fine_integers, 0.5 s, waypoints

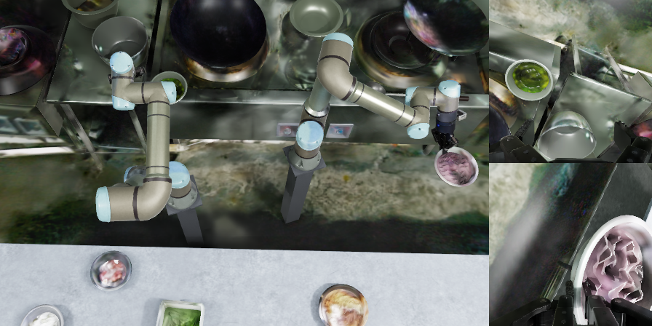R -267 -802 258, -44 -7 -89, -88 -13 45, 12. L 377 374 444, 50 2 -87, -1 100 2, 88. Camera -880 293 1920, 44 -15 -89, -32 -95 0
-26687,-80249,25792,20909,-17963,-4166,1211,37663,37359,44411,-110,26216,256,8750

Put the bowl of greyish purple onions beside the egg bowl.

706,-78285,32562,22305,-15500,-3890,0,37664,37359,44413,-109,26216,256,8759
